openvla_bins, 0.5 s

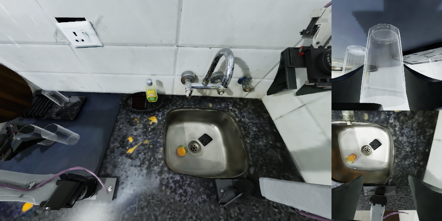R 361 -60 323, 1 9 100, 100 1 -1, 87. L -572 108 487, 30 22 93, -70 -61 37, 66. Camera 543, 0 -51 -86

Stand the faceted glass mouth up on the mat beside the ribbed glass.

128 128 128 128 128 128 255 126 127 122 126 126 127 255
